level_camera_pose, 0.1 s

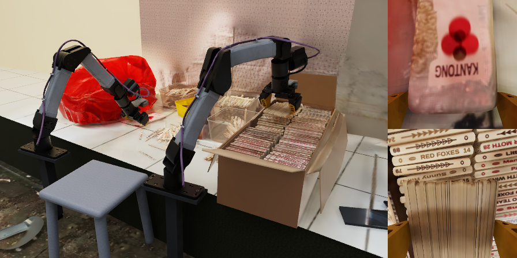R 317 395 1154, 16 97 20, 80 -1 -60, 85. L -277 601 1556, 35 83 43, 78 0 -63, 93. Camera 614, 0 38 92, 100 0 0
R579599538516597520580499440085 L431650639535583543578500437093

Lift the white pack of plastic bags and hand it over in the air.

R579599539515597520581500441043
